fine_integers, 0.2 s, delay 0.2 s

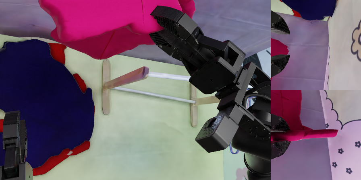R 469 76 607, 60 79 -10, 17 0 99, 15. L 314 305 328, 93 12 -33, 32 14 94, 46. Camera 273 226 923, 21 -33 -92, 0 -94 34
46858,7619,60750,8092,19462,18447,1533,31394,30452,32832,12828,16161,10474,4607

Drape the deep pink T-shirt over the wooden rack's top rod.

47104,837,61120,8167,19450,18319,0,31403,30452,32848,12828,16164,10480,4710
